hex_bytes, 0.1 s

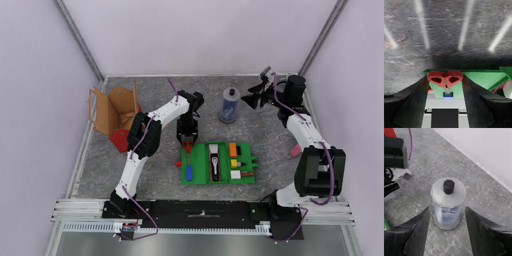R 203 727 576, -76 18 62, 63 2 78, 50. L -54 932 451, -1 98 -20, 100 1 1, 45. Camera 970, -3 87 50, 100 4 0

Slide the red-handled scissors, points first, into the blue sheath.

8008008008008008006B47D67FD806800800800C6B
